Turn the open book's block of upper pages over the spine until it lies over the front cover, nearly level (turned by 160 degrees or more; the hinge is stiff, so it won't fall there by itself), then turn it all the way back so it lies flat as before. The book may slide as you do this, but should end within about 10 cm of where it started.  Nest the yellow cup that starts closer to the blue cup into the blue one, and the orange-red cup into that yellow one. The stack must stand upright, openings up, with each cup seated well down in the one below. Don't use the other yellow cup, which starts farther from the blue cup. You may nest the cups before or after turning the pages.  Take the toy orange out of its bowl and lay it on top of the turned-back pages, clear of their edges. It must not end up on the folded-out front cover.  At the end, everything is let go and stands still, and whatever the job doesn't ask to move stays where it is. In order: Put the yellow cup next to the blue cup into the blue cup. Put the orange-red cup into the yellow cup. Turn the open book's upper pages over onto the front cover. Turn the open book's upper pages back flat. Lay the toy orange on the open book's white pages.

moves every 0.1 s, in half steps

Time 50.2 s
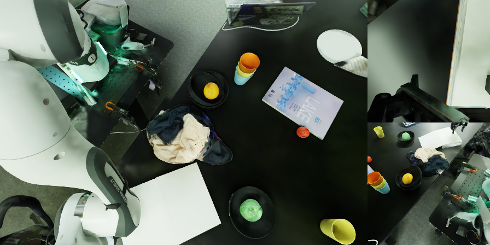C572 R443696217501600499591500542089e434557308

R539364602502468502500
R549380641504464502500
R552408670504464502500
R553430682504464502500
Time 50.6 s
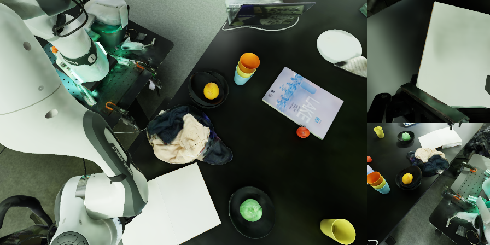C572 R452683230501600500582499557089e434544318

R551442682500464502500
R551446680500462502500
R552446676498462500500
R554444674498462500500
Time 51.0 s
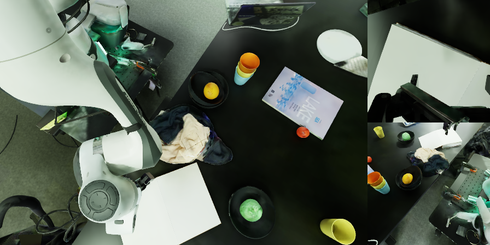C572 R463680252499600501570500571089e434535330

R554446670498464498500
R556448668498464498500
R559450664498466498500
R561454660496466500500
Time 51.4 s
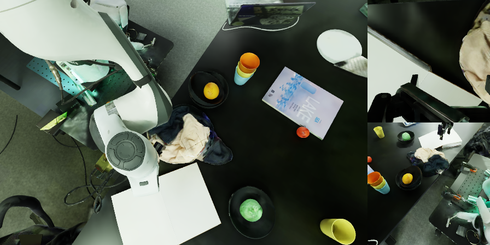C572 R474676273500600502555499583089e432528341

R564458657496468500500
R566460655496468500500
R566464651496468498500
R566466647496468498500
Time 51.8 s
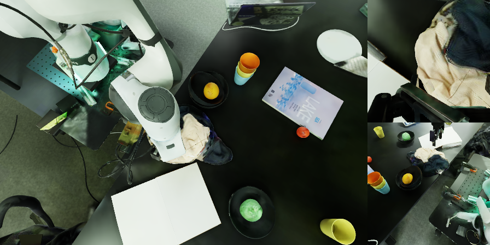C572 R487673294499600502539498592089e432524349

R569470643496468498500
R569472639496470500500
R574476634496470500500
R574480632496468500500
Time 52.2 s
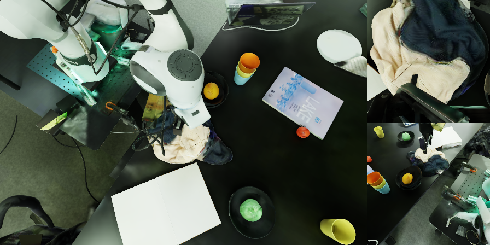C572 R501672314500600502522498598089e433523355

R577480626496468500500
R581482620496468502500
R583484616496468502500
R586490615496468504500
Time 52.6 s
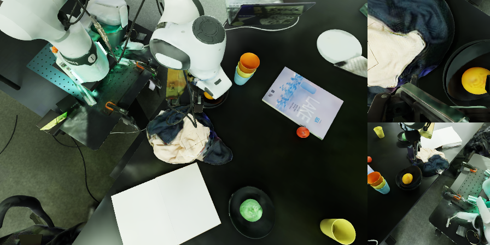C572 R516670333502600502504498600089e437524359

R580494608496472504500
R575498599495474506500
R559506578495478506500
R545512558495482506500
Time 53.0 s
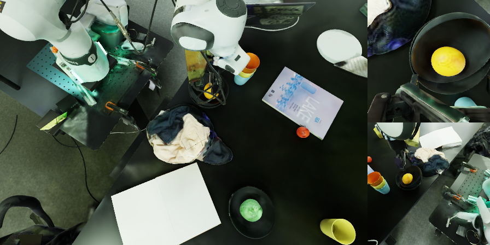C572 R528670349502600502489498599089e443526361

R523518532495490506500
R507520513495496506500
R498512502495500506500
R494502497496502504500
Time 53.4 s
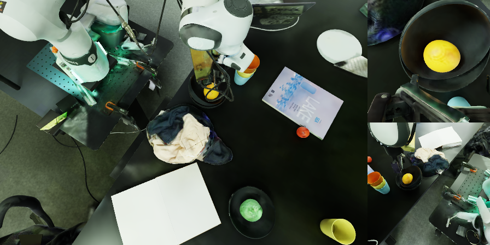C572 R531674352501600503486497599089e447529361

R492494497494502501500
R490490497494502501500
R490490497494502501500
R490490497494502501500
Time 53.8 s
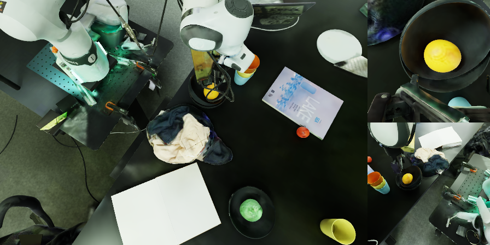C572 R532674352500600502486498599089e448529360

R490490499
R490490499
R490490499
R488490499
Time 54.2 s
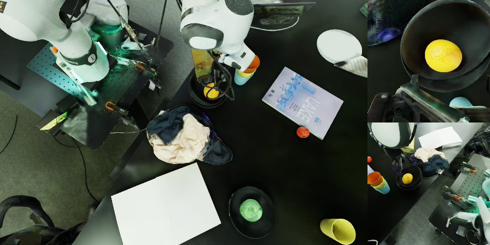C572 R532674352500600500487500599089e448529361

R488492499
R490494499
R492498501
R496500502
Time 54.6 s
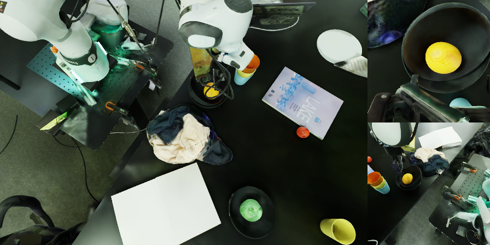C572 R530673352500600500487500599089e447528361

hold
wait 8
R506536499
R509572495
R509600495
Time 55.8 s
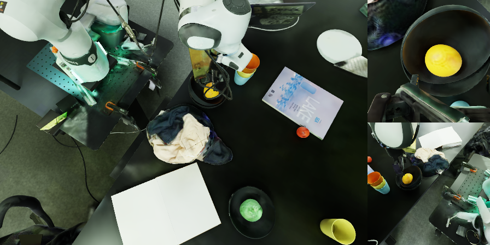C572 R529676352499600500486500599089e448530361

R512620497
R514614497
R518598500
R520580498
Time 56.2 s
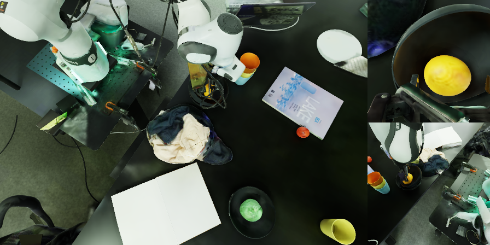C572 R528690352499600500486500599089e457536359

R520566498
R520550498
R518540498
R516526498
